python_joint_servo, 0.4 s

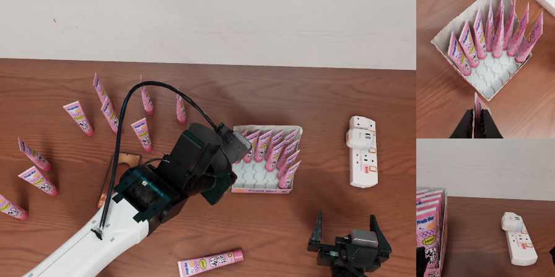R joints 4 1 1 -4 10 -7, 242 -267 196, 99 -12 -6, -11 -98 15, 96. L joints -39 89 76 -34 4 6, 336 -24 229, 48 -47 -74, -72 -70 -2, 5. Camera 75 -4 878, 44 2 -90, 4 -100 0
right.servo_j([0.073, 0.017, 0.026, -0.070, 0.181, -0.128])
right.gripper.move(0.096)
left.servo_j([-0.688, 1.552, 1.325, -0.592, 0.074, 0.107])
left.gripper.move(0.005)

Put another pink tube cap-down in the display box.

left.servo_j([-0.660, 1.782, 1.618, -0.658, 0.216, 0.287])
left.gripper.move(0.000)
